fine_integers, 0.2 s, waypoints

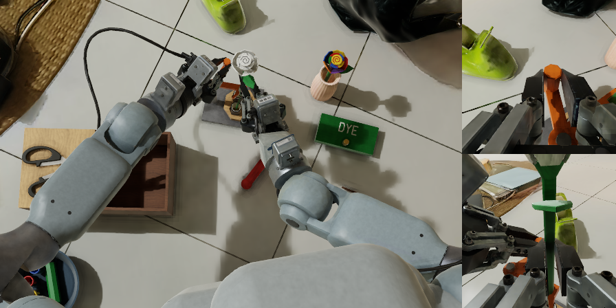R 465 -32 231, 92 21 -34, 21 -98 -2, 9. L 519 -6 176, 50 -66 -56, -80 -60 -1, 16. Camera 115 53 1435, 16 -3 -99, -17 -99 0
46465,-3170,23150,-24464,-2476,-17221,893,51910,-621,17594,21947,-11105,11716,1601

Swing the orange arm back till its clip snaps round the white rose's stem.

46530,-3242,23096,-24468,-2468,-17262,0,51639,-807,17478,21862,-11205,11611,1436
